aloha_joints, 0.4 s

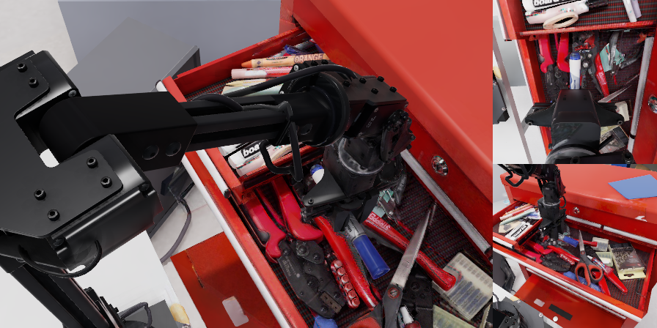R joints 9 -4 34 1 61 -79, 241 35 90, -3 -1 -100, 100 -5 -3, 14. Camera 21 -174 601, 26 49 -83, 88 -47 0
[0.150, -0.066, 0.601, 0.009, 1.063, -1.372, 0.27]

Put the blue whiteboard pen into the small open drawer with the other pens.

[0.462, -0.028, 0.379, 0.009, 1.207, -1.075, 0.00]
